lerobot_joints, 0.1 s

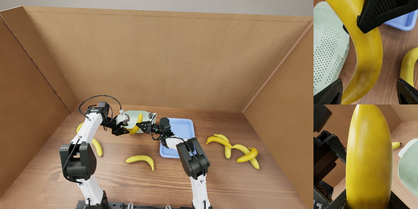R joints 28 123 71 51 -50 45, 425 114 207, 22 97 -1, 69 -17 -71, 33. L joints 7 108 96 -71 45 72, 388 181 208, 18 -69 -70, -93 -34 9, 58. Camera -49 -19 901, 69 3 -72, 6 -100 2
{"right_j1.pos": 28.3, "right_j2.pos": 122.7, "right_j3.pos": 71.2, "right_j4.pos": 50.9, "right_j5.pos": -49.9, "right_j6.pos": 44.6, "right_grip.pos": 36, "left_j1.pos": 6.7, "left_j2.pos": 107.8, "left_j3.pos": 95.6, "left_j4.pos": -70.7, "left_j5.pos": 44.6, "left_j6.pos": 71.9, "left_grip.pos": 64}

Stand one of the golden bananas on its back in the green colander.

{"right_j1.pos": 27.8, "right_j2.pos": 123.3, "right_j3.pos": 70.7, "right_j4.pos": 51.4, "right_j5.pos": -50.3, "right_j6.pos": 44.8, "right_grip.pos": 0, "left_j1.pos": 6.3, "left_j2.pos": 108.6, "left_j3.pos": 96.4, "left_j4.pos": -70.7, "left_j5.pos": 45.3, "left_j6.pos": 71.8, "left_grip.pos": 63}
